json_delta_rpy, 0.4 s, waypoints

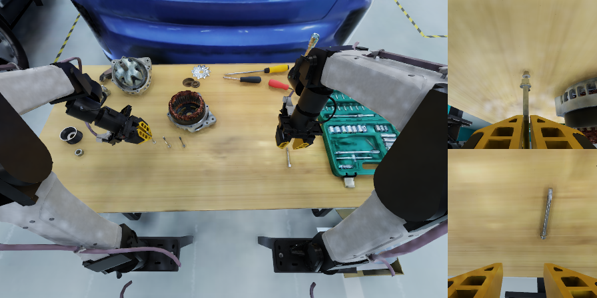R 288 -183 85, -25 6 -97, -4 -100 -5, 30. L 319 243 76, -2 -60 -80, 100 -1 -2, 4. Camera 59 5 557, 41 0 -91, 1 -100 0

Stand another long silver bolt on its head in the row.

{"right": {"position": {"x": -0.5, "y": -22.1, "z": -23.3}, "rotation": {"roll": -3.2, "pitch": 2.8, "yaw": -0.1}, "grip": 0.34}, "left": {"position": {"x": 1.0, "y": 0.8, "z": -10.2}, "rotation": {"roll": -1.3, "pitch": -0.4, "yaw": 0.6}, "grip": 0.00}}
